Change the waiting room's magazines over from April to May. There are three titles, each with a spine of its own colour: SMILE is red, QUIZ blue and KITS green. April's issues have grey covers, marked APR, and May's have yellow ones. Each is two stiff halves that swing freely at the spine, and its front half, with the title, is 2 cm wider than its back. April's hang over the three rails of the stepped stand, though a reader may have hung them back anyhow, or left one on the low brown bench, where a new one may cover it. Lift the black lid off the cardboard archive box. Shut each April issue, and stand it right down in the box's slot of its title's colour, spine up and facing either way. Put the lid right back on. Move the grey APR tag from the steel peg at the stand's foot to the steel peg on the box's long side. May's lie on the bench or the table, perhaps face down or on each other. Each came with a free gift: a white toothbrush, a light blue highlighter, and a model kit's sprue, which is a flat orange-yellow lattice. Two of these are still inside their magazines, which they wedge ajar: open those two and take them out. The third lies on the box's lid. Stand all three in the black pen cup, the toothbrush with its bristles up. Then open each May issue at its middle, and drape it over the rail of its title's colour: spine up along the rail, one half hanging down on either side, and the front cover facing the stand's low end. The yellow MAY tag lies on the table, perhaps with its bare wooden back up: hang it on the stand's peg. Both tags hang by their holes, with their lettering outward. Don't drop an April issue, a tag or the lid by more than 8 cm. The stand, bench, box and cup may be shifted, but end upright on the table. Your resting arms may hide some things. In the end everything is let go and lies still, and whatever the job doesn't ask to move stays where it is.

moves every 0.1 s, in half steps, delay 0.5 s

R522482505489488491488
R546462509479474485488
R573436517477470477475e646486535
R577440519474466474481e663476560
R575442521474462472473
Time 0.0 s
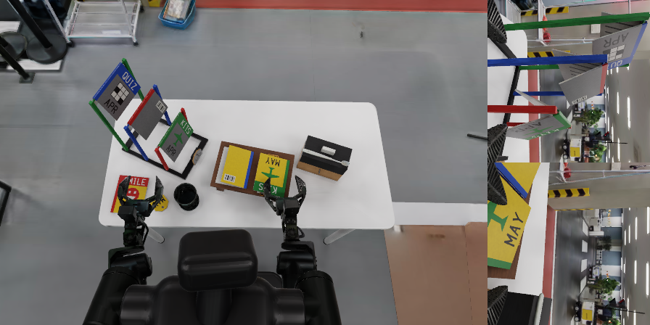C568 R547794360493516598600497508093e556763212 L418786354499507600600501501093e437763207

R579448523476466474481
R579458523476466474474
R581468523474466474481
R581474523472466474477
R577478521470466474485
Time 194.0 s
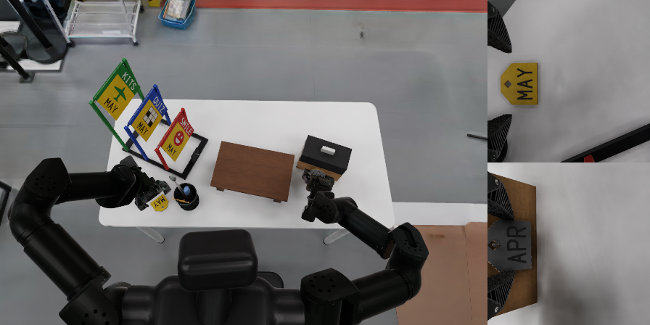C568 R588819367519576561405498532064e616722267 L426820332500600500576500565076e388687294

hold
hold
hold
hold
hold
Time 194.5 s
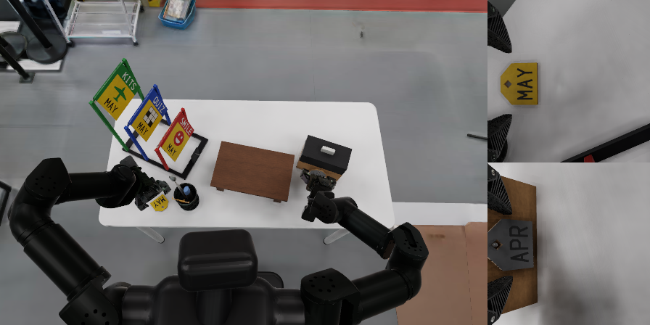C568 R588819367519576562405498532076e617722267 L426820332500600500576500565076e389687294

hold
R495484486 L502526500
R492466471 L504554502
R490458465 L506558498
R490460463 L508546500e544510535
R493476478 L498526500510498505500e544486533
R499492492 L476510493517500517500
L475502478521500521500
L481498479525502524500
L482498475527502524496e560502536
L484500471527502524500e575518543
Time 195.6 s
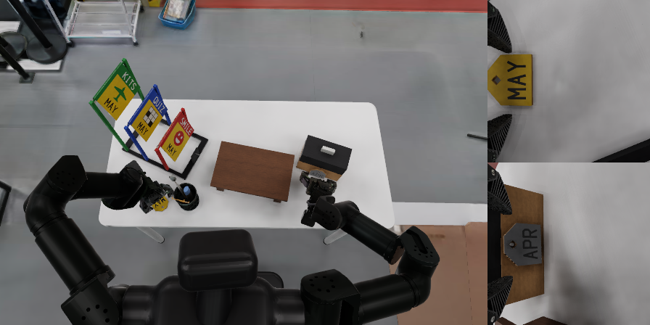C568 R586811361519576562405498532076e620717263 L427830333500600502575499566076e394691299

L487498477524504528500
L497502478522502525500
L515504487525502522500
L521506487527502522500e575596513
L521506487527502522500e606592511
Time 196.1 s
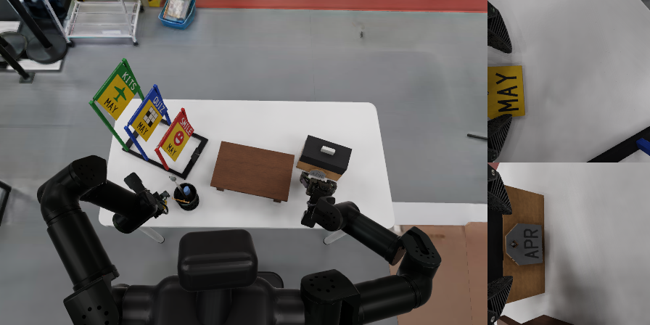C568 R586810361519576562405498532076e620717262 L420829332479594526574498567074e404692305

L528504496527504522500
L526502504517504511500e606544501
L526500506512502505500e564524498
L524502507
L510502503
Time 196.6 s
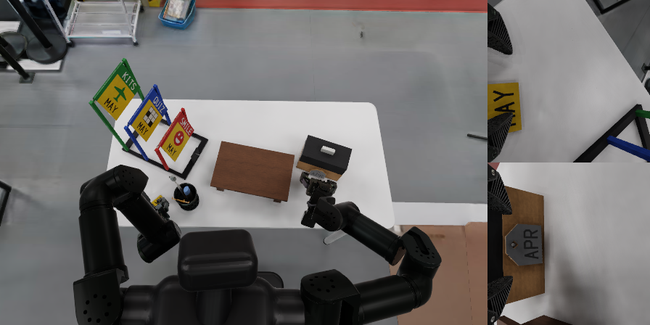C568 R586810360519576562405498532076e620717262 L416828329457577547574501567072e421708311

L508504500
L506504500
L506502500
L506502498
L506502498
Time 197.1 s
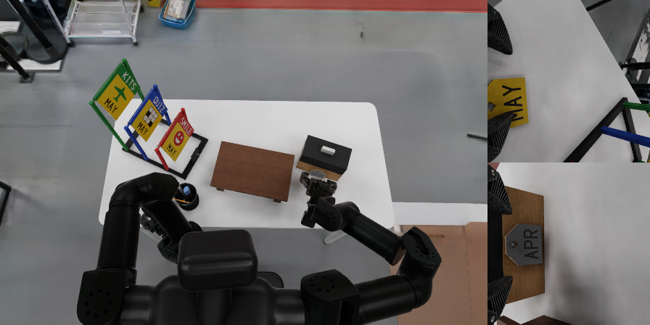C568 R586810360519576562405498532076e620717262 L418828329452569555575501566072e438717311

L506502500
L508504499
L508504499
L508504499
L508502500
L508502500
L506502500
L506502500
L506502500
L506502500
L506502500
L506502500
L504502500
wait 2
L506498498489492489500
L508494499479484481500
L509494509475492476500
L505494516476500474500
L503494518476502474500e440408496
L501496516476500474500e423424489
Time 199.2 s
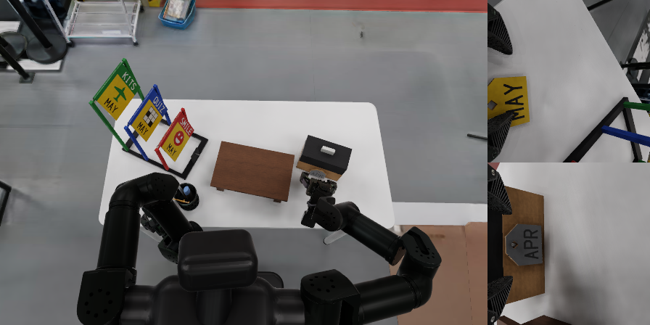C568 R586810360519576562405498532076e620717262 L419828328452570553574500567072e437714312

L492496507475496476500
L491496511475498476500
L495498516476498474500e418468473
L491498519475498476500e410490470
L489498513487496487500
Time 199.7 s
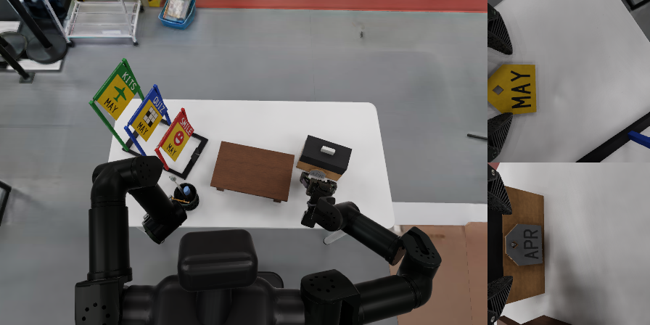C568 R586810360519576562405498532076e620717262 L424829330470590531571500570072e430691314

L489496513
L496500500
L494500498
L494500500
L496500500
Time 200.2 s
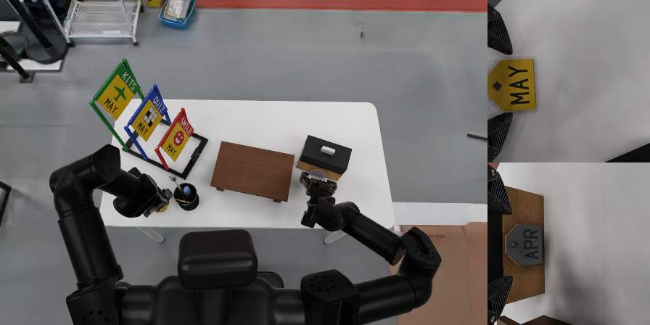C568 R586810360519576562405498532076e620717262 L426829331491599509571500571072e413682309

L496500500
L494500498
L494500498
L496500500
L494500500
L494500498
L496500498
L496500500
L494500500
L494500498
L496500500
L496500500
L494500498
L494500498
L496500500
L494500500
L494500498
L496500498
L496500500
L496506500500494500500
L496512498500490502500
L498512498500494502500
L500510498e473520490
L498508500e469518488
L502508498
L500500500
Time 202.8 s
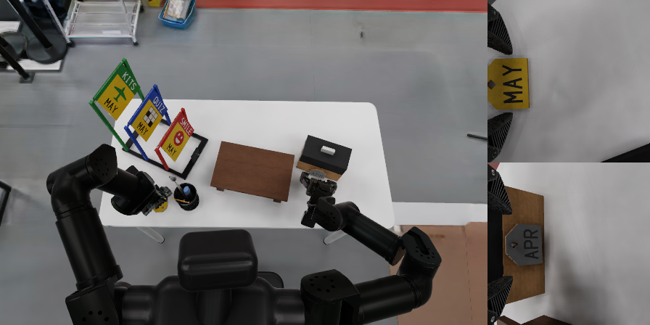C568 R586810360519576562405498532076e620717262 L425830332491599508569500573072e411683308

L500500500
hold
hold
L500496500
L500490500
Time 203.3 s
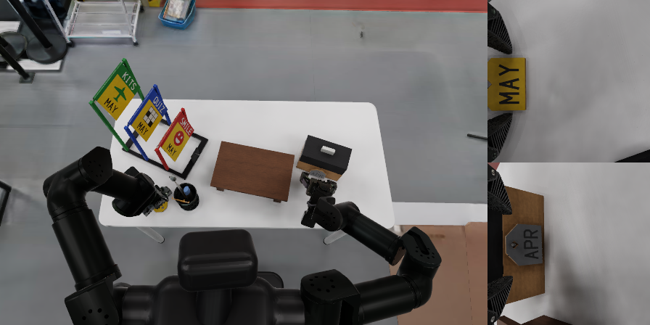C568 R586810360519576562405498532076e620717262 L425831332490599508567500574074e408686307

L498492500500500500483
L498496498500500500484
L498500496500500500487
L496500498500500500493
L496500500500500502493
L496500500500500502493
L496500500
L496500498
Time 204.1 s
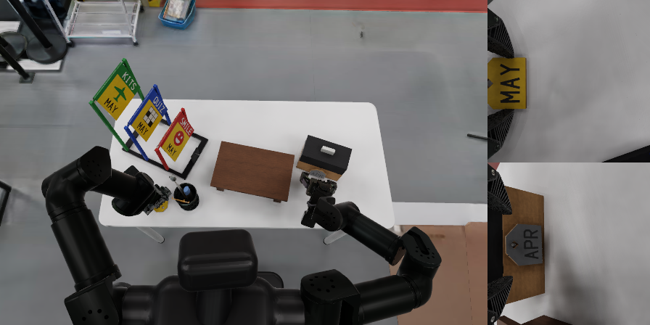C568 R586810360519576562405498532076e620717262 L425830332491599508567500574064e407685307

L496500498
L496500498
L496500498
L496500498
L496500498
L496500498
hold
L490500493500508500490
L485500485500516500490
L479500479500520500490
L479500479498520502490
L479500479498520502490
L481498481500520500490
L485500485500512500490
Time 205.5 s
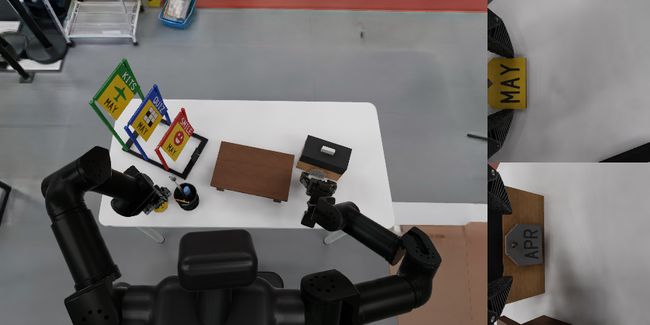C568 R586810360519576562405498532076e620717262 L425830332491599509571500571064e407684307

L490500493
L496500498498500500514
L498500498498500500509
L496500500500500502507
hold
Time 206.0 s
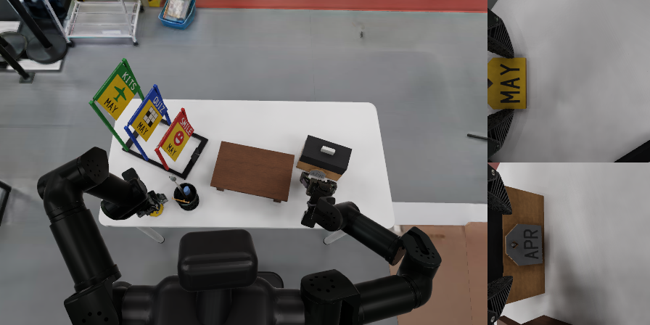C568 R586810360519576562405498532076e620717262 L421830328493599511582500558064e407682306

hold
hold
hold
L498500500513500509500
L498500500525500518500
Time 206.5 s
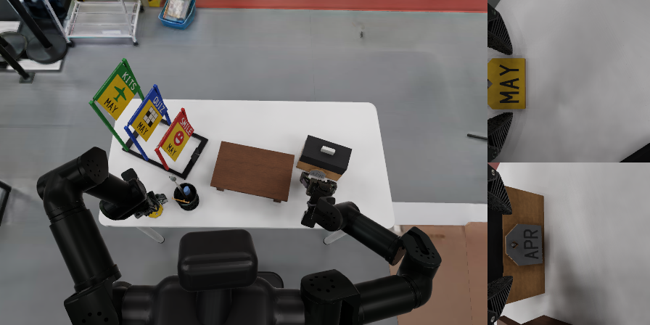C568 R586810360519576562405498532076e620717262 L420830327493599510582500557072e407681306

L511502485525502518500e556532528
L517502487527502518500e560550530
L515502489529504520500
L517506485527502518500
L519508485525502518500
L519506487525502518500
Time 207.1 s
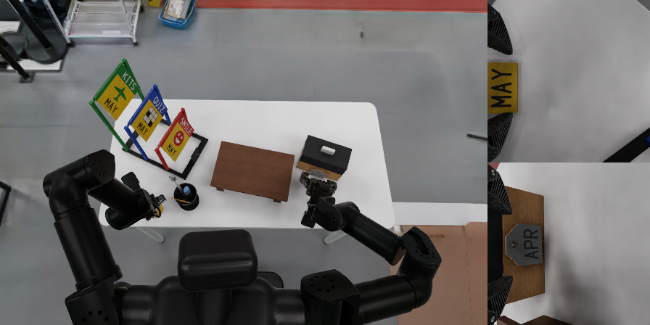C568 R586810360519576562405498532076e620717262 L418829329483596523581501558072e411685308

L517508487527500516500
L513508489527500518500
L522504501519502511500e602556496
L526500504514502505500e566534494
L524504503506502500500e530518496
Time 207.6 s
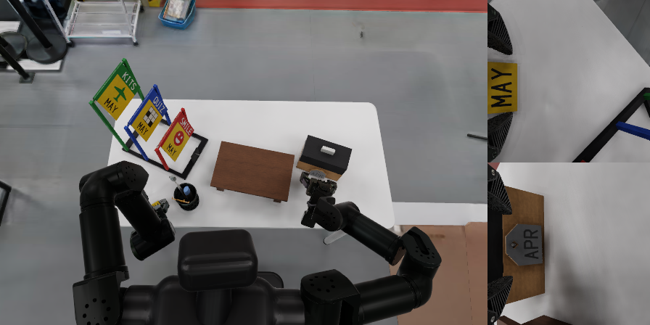C568 R586810360519576562405498532076e620717262 L418827329465580548582501557072e423703312

L510504503
L506502502
L506502502
L506502502
L506500502
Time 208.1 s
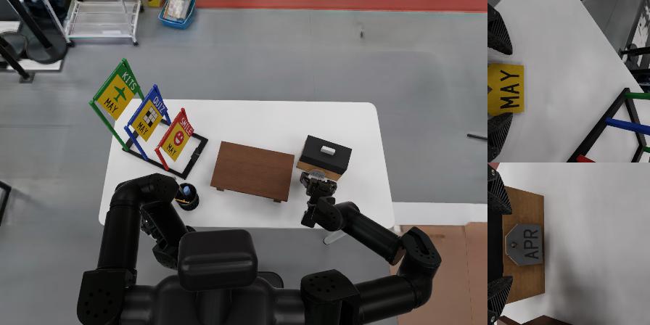C568 R586810360519576562405498532076e620717262 L418827327458569559582501558072e438717311

L504500502
L504502500
L506502502
L504502500
L504502500
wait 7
L504502500500502498500
L508504500
L506506500
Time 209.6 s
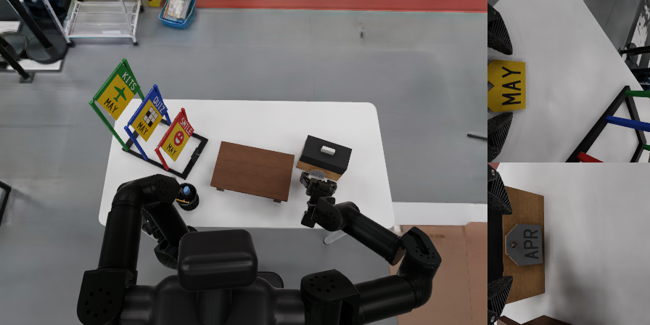C568 R586810360519576562405498532076e620717262 L419828327458569559582501557072e439717311

L506508500
L502508500
L500508500
L500508500e516504499
L498508500e516504499
L500500500
L500500500
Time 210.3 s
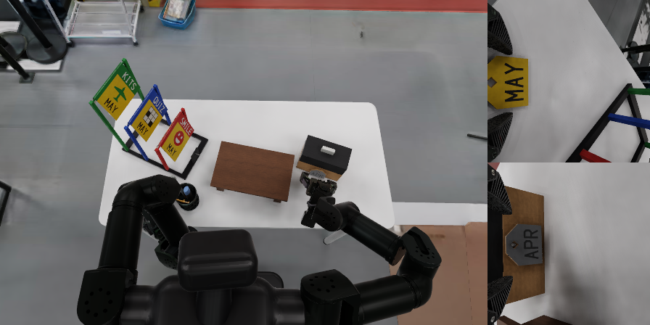C568 R586810360519576562405498532076e620717262 L421829328459569559582500557072e439718311

hold
hold
L500496498
L502494496
L500494498500500502480
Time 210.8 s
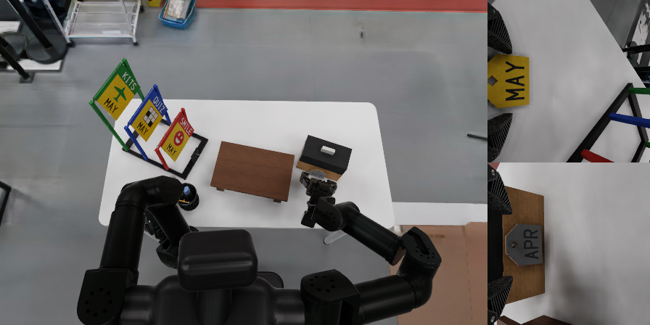C568 R586810360519576562405498532076e620717262 L421830328459569560582500557073e441718311

L500496500502500500480
L502498500502500500485
L500500498500498500490
L500500500500500500490
L500500500500500500490
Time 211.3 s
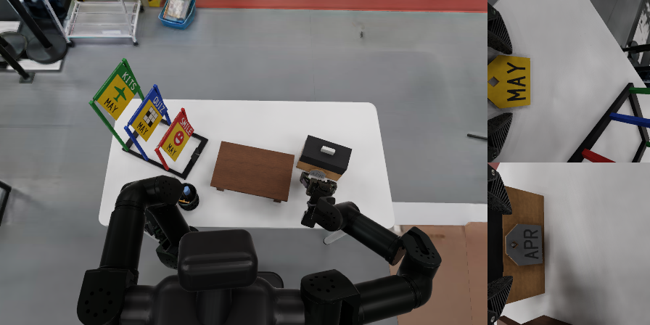C568 R586810360519576562405498532076e620717262 L421829327459569559582500557071e441718311

hold
hold
hold
hold
L502470500
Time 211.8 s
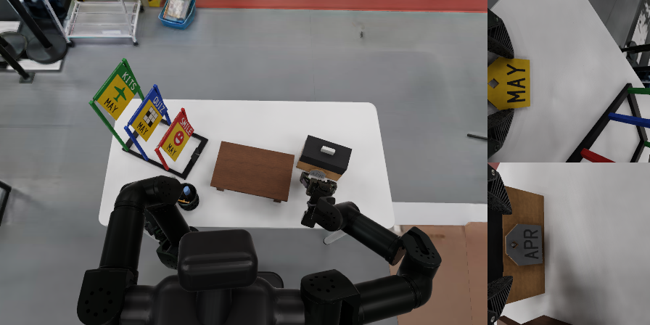C568 R586810360519576562405498532076e620717262 L421829327459569560582500557063e441717311

L502440500
L508418500500498496490
L510408495500494492490
L524398475501484480490
L535394458502478470490e468384506
L549396455504472460490e468366496
L553394457507468456490
L554402465507464454490
L558412474507464454490
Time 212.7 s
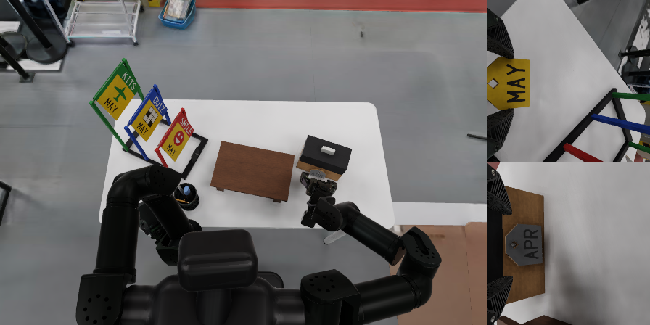C568 R586810360519576562405498532076e620717262 L421812323459571557579498561063e438703314

L559426484509464454490
L559434490511462457490
L556444500513460459490
L558450510513460459490
L553460515512460461490
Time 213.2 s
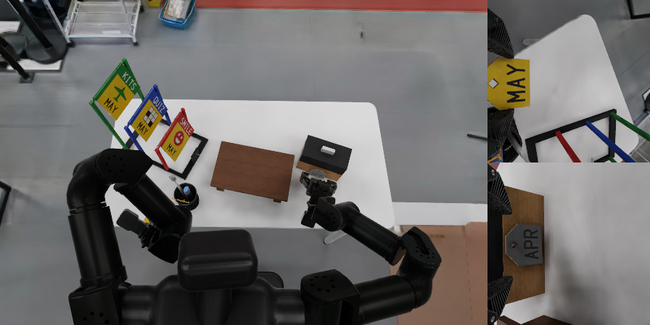C568 R586810360519576562405498532076e620717262 L433788310471583548552472581063e424676310

L551466523514458461490
L547474525512456463490e451524479
L544478529512456465490e457534487
L544486533512454465490
L540490535512454467490
